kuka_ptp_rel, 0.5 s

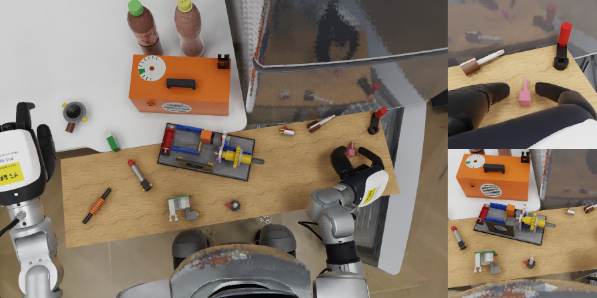R joints 15 -20 4 -19 36 47 -74, 281 -315 34, 86 -5 -52, -11 -99 -8, 33, tips -19 97 189, -19 144 197, -18 100 111, -38 101 108, -57 106 101. L joints 46 56 35 -27 34 8 18, 321 355 289, 81 0 -59, 58 10 81, 34, tips 10 97 191, 12 147 197, 12 102 112, 31 108 109, 49 113 101. Camera 117 22 891, 21 -1 -98, -5 -100 0

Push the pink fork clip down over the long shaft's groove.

R: PTP_REL {A1 -0.13, A2 0.60, A3 -0.30, A4 0.23, A5 -0.09, A6 0.42, A7 0.04}
R: GRIP(39.6)
L: GRIP(39.6)
